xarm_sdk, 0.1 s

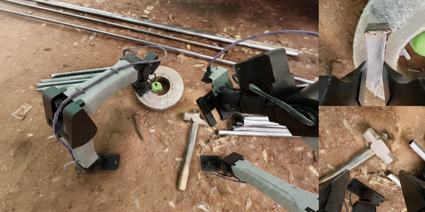R 216 -188 230, 37 29 -88, 61 -79 0, 85. L 357 95 75, 23 21 -95, 59 -81 -4, 26. Camera 93 1 612, 33 1 -94, 1 -100 0
right.set_servo_cartesian([216.3, -188.0, 230.5, -179.7, -28.1, 37.7])
right.set_gripper_position(835)
left.set_servo_cartesian([356.9, 95.4, 75.2, -177.5, -18.1, 35.1])
left.set_gripper_position(250)

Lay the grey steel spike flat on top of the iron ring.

right.set_servo_cartesian([216.3, -188.1, 230.4, -179.7, -28.1, 37.6])
right.set_gripper_position(841)
left.set_servo_cartesian([359.5, 94.7, 83.8, -178.9, -19.3, 35.6])
left.set_gripper_position(437)
